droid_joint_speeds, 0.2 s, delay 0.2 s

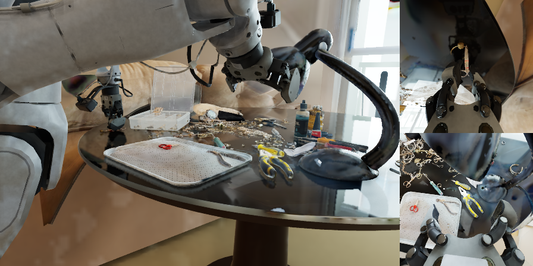R joints -109 -79 124 -133 -51 -30 63, 350 -339 161, 77 23 -59, 28 -96 -2, 121. L joints -19 -51 61 -119 104 -37 -10, 264 237 12, 5 1 -100, -22 98 0, 14. Camera -97 -686 198, 62 76 -21, 78 -63 1

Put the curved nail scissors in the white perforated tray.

[0.00, 0.00, 0.00, 0.00, 0.00, 0.00, 0.00, 0.00, 0.00, 0.00, 0.00, -0.01, 0.00, 0.00, -0.01, 0.96]
